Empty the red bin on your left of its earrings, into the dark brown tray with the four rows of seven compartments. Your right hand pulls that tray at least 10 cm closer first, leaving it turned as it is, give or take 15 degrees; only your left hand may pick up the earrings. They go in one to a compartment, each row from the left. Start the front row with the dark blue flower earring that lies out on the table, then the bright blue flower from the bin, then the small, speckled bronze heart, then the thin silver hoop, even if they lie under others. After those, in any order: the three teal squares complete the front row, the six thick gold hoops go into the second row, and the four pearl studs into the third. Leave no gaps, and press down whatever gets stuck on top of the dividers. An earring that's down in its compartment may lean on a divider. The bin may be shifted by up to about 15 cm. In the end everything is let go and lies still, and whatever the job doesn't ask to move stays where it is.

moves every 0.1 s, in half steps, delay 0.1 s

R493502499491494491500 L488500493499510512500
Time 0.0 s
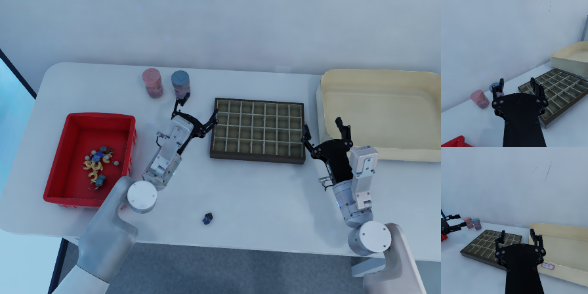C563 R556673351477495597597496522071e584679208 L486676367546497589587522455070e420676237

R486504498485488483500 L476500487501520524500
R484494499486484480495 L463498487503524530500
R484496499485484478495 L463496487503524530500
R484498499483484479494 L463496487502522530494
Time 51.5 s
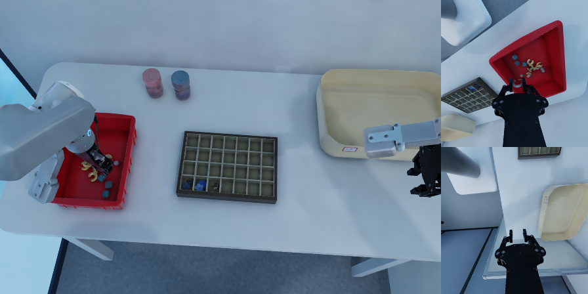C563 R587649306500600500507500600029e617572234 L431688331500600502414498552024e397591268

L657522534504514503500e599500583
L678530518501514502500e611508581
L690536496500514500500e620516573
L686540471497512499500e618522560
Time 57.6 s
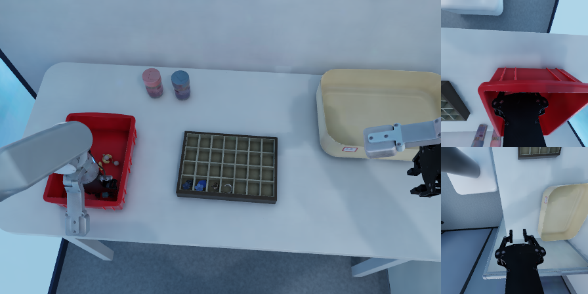C563 R587649306500600500507500600029e617572234 L425712323500600500400500501026e391603266

L501506497499498498492
L498506496498498501492
L500502500500500500492
L500502500500500500492
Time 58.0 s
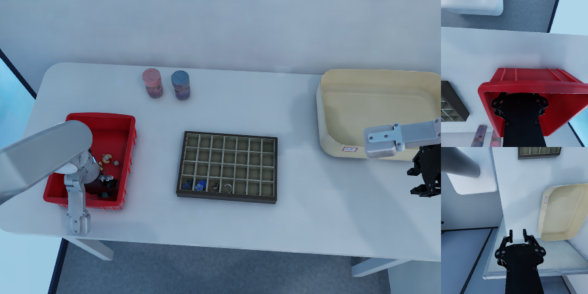C563 R587649306500600500507500600029e617572234 L425712323500600500400500501018e390606265

L502488499500500500493
L500476500500500500495
L501448502502500499506
L501426502
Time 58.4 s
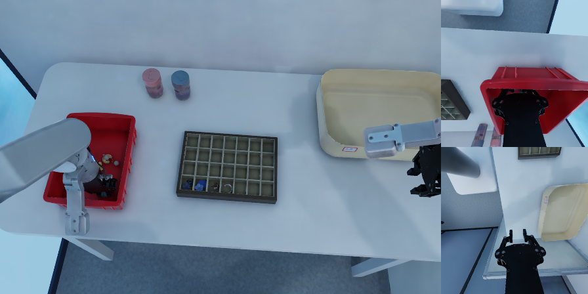C563 R587649306500600500507500600029e617572234 L425709322500600499400500501017e390604264

L501418506
L499422507
L500430504
L500434504
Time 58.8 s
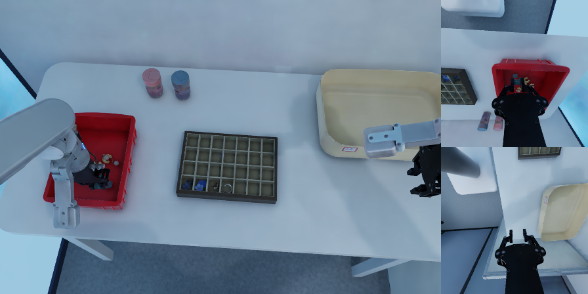C563 R587649306500600500507500600029e617572234 L425695322500600500400500501017e388600260

L499462503
L497486504
hold
hold
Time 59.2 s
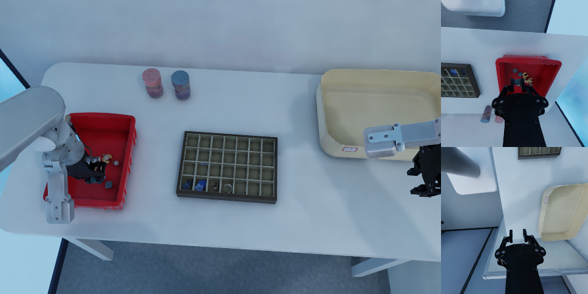C563 R587649306500600500507500600029e617572234 L425688323501600501400501501017e388597259

hold
L504500505499502503500e506498508
L522500523501504506500e521496530
L551500544504508509500e541494556
L586506558505512511500e563498578
L624514557505516511500e584508595
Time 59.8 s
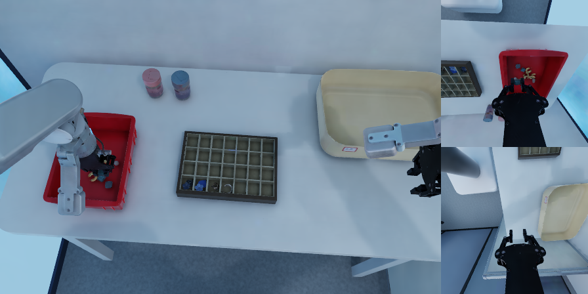C563 R587649306500600500507500600029e617572234 L431688329496600503400495504017e393597266

L662526550504520507500e605522600
L695536529501522502500e619536598
L716544501496520497500e629550586
L722548472495518494500e632558569
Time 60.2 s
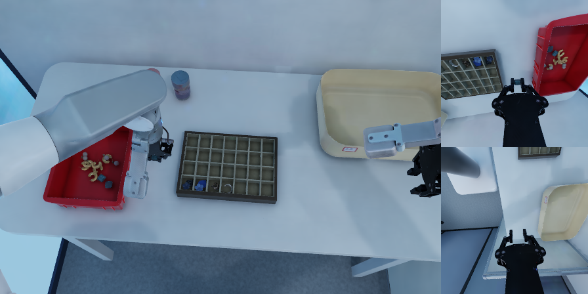C563 R587649306500600500507500600029e617572234 L463692338492599506402491515017e413601284

L713546449491516491500e625560550
L685538436488514490500e610556533
L645526440491510491500e585544519
L589516459495506494500e553528508
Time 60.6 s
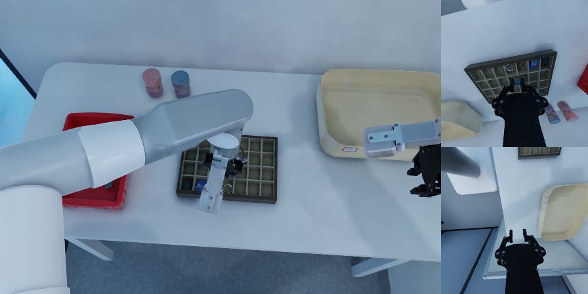C563 R587649306500600500507500600029e617572234 L502700329498600502403497525017e435611293

L540508481e521512503
L511502495
hold
hold
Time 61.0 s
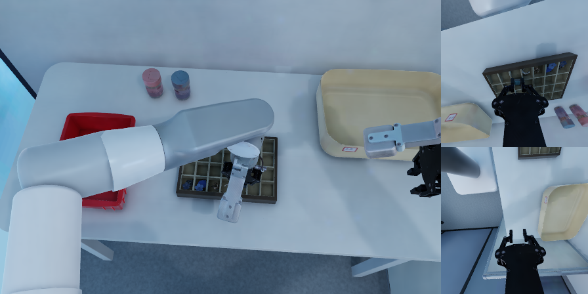C563 R587649306500600500507500600029e617572234 L510701326500600500404500527017e440614294

hold
hold
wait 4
L500510500
L500518500
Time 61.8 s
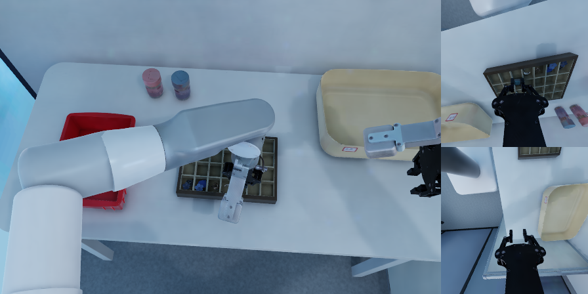C563 R587649306500600500507500600029e617572234 L510701326500600500404500527017e441614294

L501520497e512484501
L499518498e514476502
L495510507
L496508506
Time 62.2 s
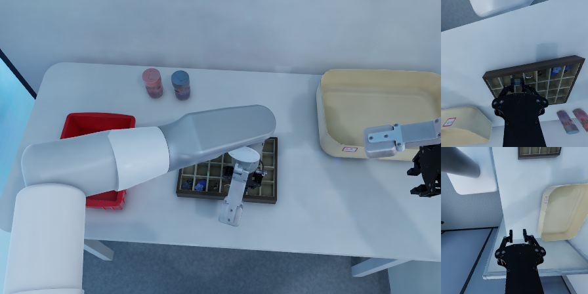C563 R587649306500600500507500600029e617572234 L510705325500600500404500526017e442612294

L498506501500500500514
L499506498500500500511e509484500
L500502500500500500507e510478502
L495496504
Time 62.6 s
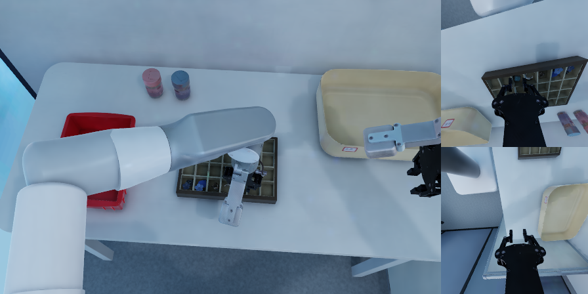C563 R587649306500600500507500600029e617572234 L510706325501600500403501526027e443611294

L497480504
L496462502
L487442504
L478430506e482438491
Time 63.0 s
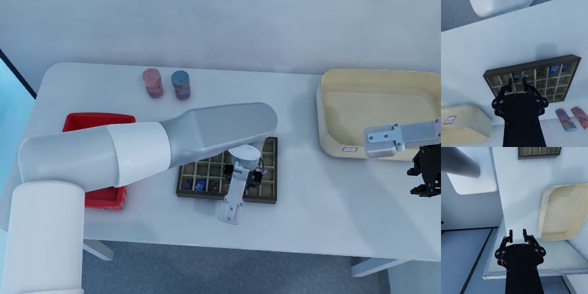C563 R587649306500600500507500600029e617572234 L510701325500600499404500526027e443607294

L486454507e490452494
L491480509
L494498501
L496500500
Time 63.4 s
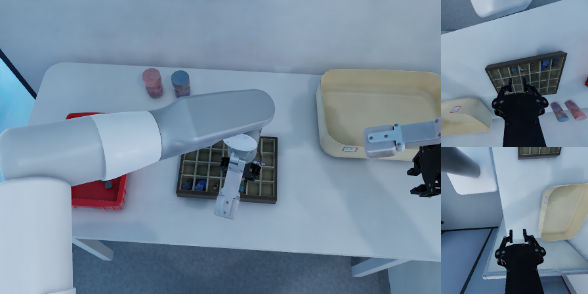C563 R587649306500600500507500600029e617572234 L508694325500600500404500526027e441600293

L496500502
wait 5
L478498511501492502500e490494498
L421492539502470504500e460480491
L346484568505442506500e420462477
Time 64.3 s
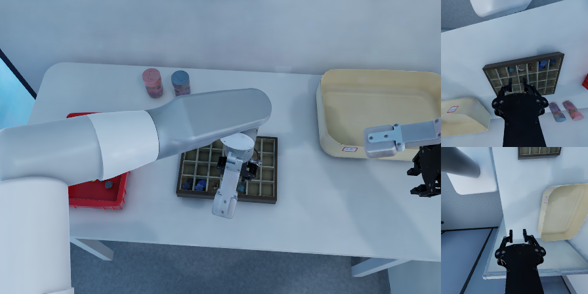C563 R587649306500600500507500600029e617572234 L504694327500600500402500522027e438599292

L280476583510416506500e386452458
L243470566509400505500e367450438
L230472532506394499500e363458420
L249480496503396496500e373470409
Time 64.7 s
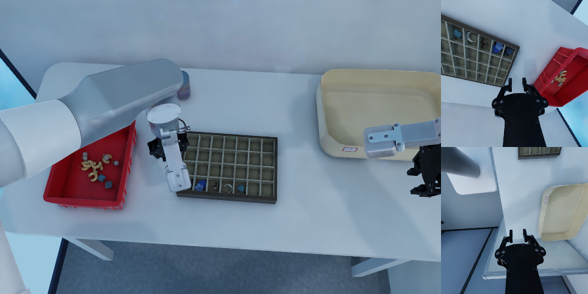C563 R587649306500600500507500600029e617572234 L461690340496600503408497461027e417591284

L291492469499406494500e392486411
L350500458498426492500e417498422
L414504464498456492500e450500449
L468502485500484496500e480500477
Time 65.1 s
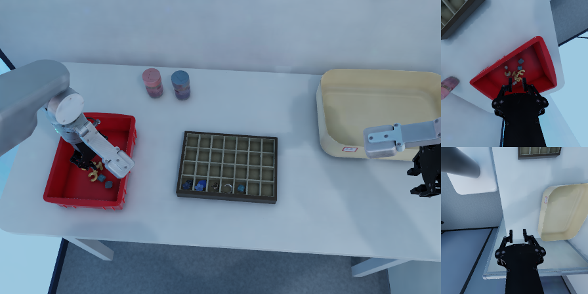C563 R587649306500600500507500600029e617572234 L423689334499600500445500416027e398588268

L493498499
hold
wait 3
L500520500
L500542500
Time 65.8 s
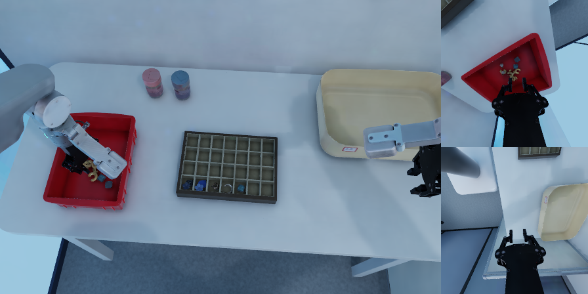C563 R587649306500600500507500600029e617572234 L421690333500600501449501414027e396589266

L500556496
L497556495e492548511
L497556495e488556508
L501560493496496497500
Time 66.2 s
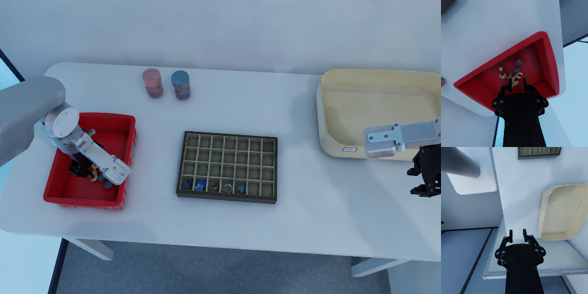C563 R587649306500600500507500600029e617572234 L421699334500600501448501414027e396594268

L499556494
L500550496
L501538497e495540503
L500530496e490542498
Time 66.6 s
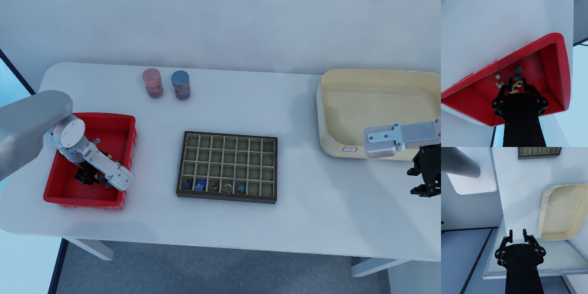C563 R587649306500600500507500600029e617572234 L421708333500600501449501414027e395600270

L502522495
L497518495
L497508499498500501495
L500504500498500501495e496516495
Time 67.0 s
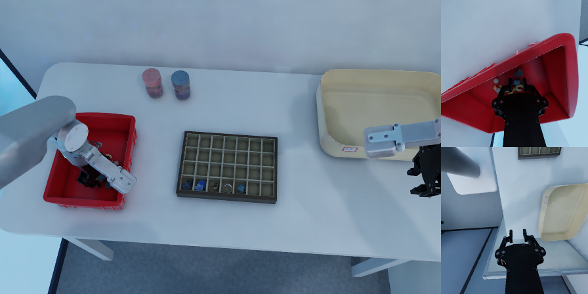C563 R587649306500600500507500600029e617572234 L421712333500600500450500414027e394605270

L502502499500500500492e494516496
L501506497499498498492
L498506496500500500492
L499504498500500500492
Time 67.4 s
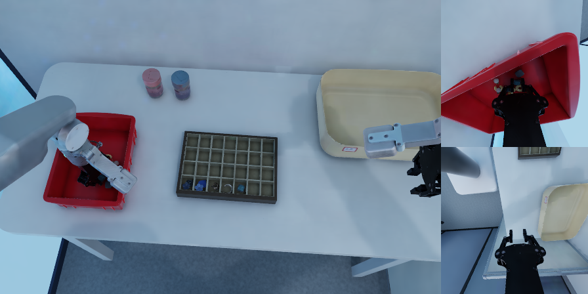C563 R587649306500600500507500600029e617572234 L421712333500600500450500414018e394606269

L501490497500500500493
L501476497500500500495
L503448501500500500495
L506428504500500500506
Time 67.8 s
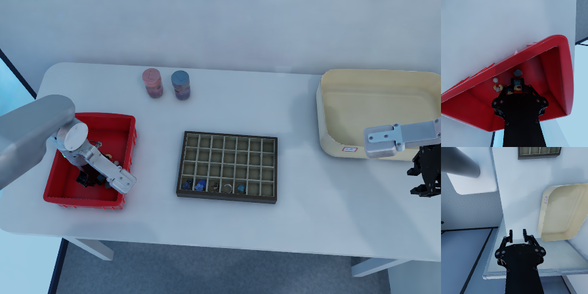C563 R587649306500600500507500600029e617572234 L421709332500600499449499414017e393605268

L513418509
L517420507
L519428506
L518434505
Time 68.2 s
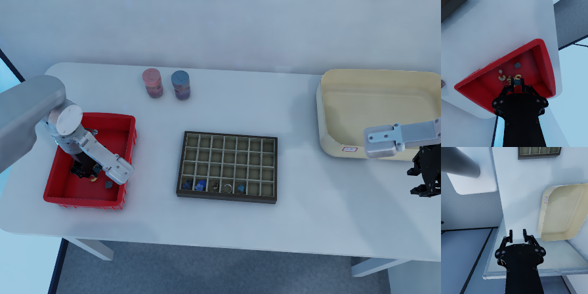C563 R587649306500600500507500600029e617572234 L423695332500600498449498414017e392600266

L511460504
L504484505e504484498
Le503488501
L499496503
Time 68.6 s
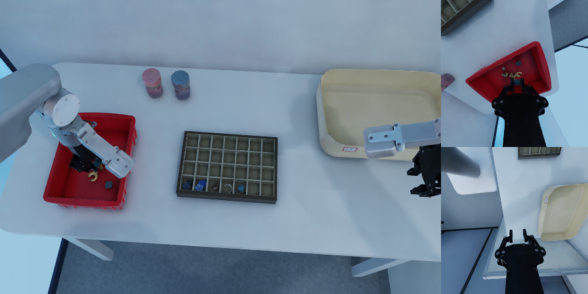C563 R587649306500600500507500600029e617572234 L425689332500600499450499413017e392598265

L504496503
hold
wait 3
L509500505e504500505
L531500518502502504500e520498523
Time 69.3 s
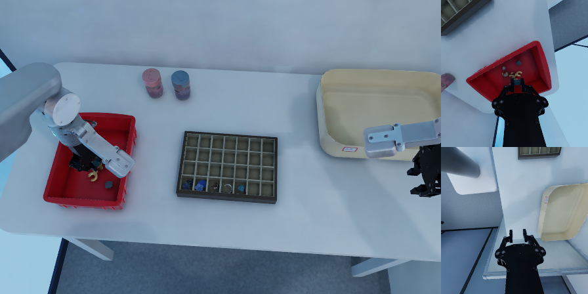C563 R587649306500600500507500600029e617572234 L425688333500600499449500414017e393597266

L566504535504504509500e544500550
L608510543505506511500e568506571
L649520541504510509500e592514584
L684530526503512505500e612526588
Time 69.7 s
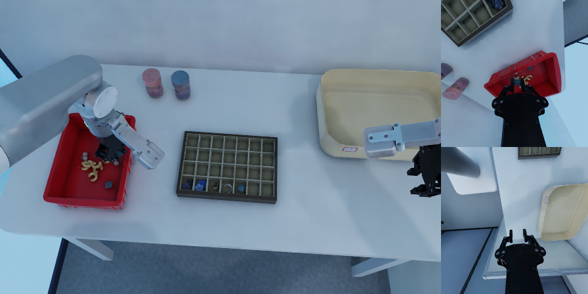C563 R587649306500600500507500600029e617572234 L441689340494600503448500415017e403598276

L713538503501512502500e627538582
L730544474499512498500e636548569
L730546447496510495500e637554553
L715542426492510493500e628556535
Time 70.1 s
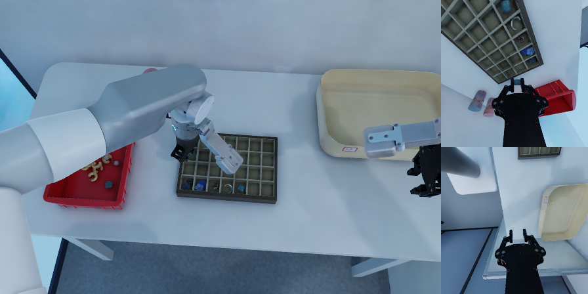C563 R587649306500600500507500600029e617572234 L483695340494600505443501418017e426604290

L685534418491508491500e610550520
L642524426491504491500e584538508
L585514450495502494500e550524502
L532506480e520512499
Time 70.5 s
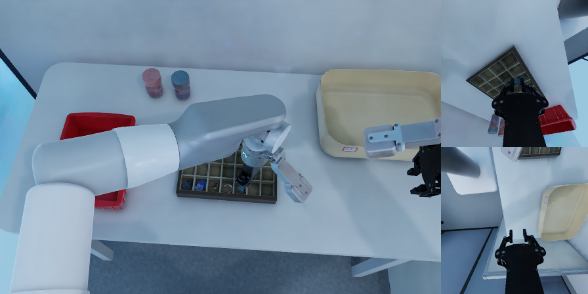C563 R587649306500600500507500600029e617572234 L516700326500600500439500420017e446612294

L507502496
hold
hold
hold
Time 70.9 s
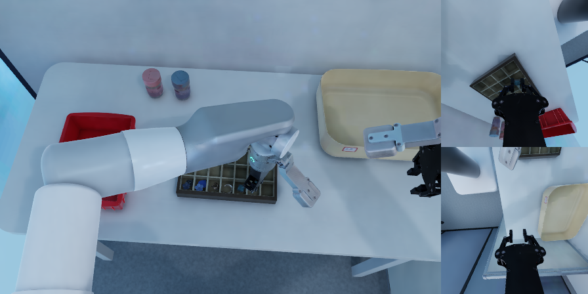C563 R587649306500600500507500600029e617572234 L519701324500600500439500421017e448614294

hold
L496510500
L496520500
L496522500
L496520500e509488500
L497516499e512480501
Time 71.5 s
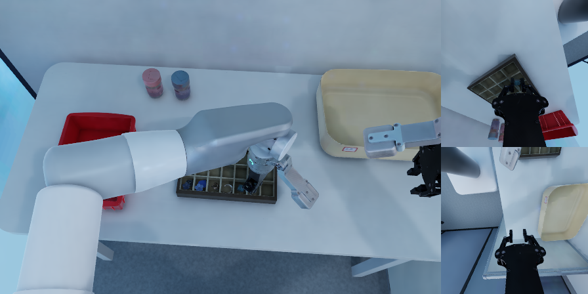C563 R587649306500600500507500600029e617572234 L519704324501600499440500420017e448615294

L495508507
L498504505501502502514
L499502503501500502511
L498500501500500500507
